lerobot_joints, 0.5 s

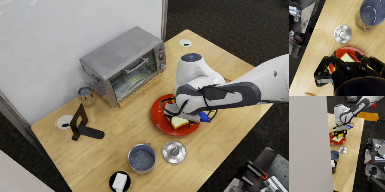R joints 13 7 -10 -128 10 128 57, 502 58 110, -12 11 -99, 87 49 -5, 78. Camera 262 486 902, 46 -42 -78, -67 -74 0
{"j1.pos": 13.5, "j2.pos": 6.9, "j3.pos": -9.6, "j4.pos": -128.3, "j5.pos": 10.2, "j6.pos": 128.4, "j7.pos": 56.9, "grip.pos": 88}

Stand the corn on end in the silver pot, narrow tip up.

{"j1.pos": 5.6, "j2.pos": 24.4, "j3.pos": -9.6, "j4.pos": -102.3, "j5.pos": 10.3, "j6.pos": 108.9, "j7.pos": 26.5, "grip.pos": 88}
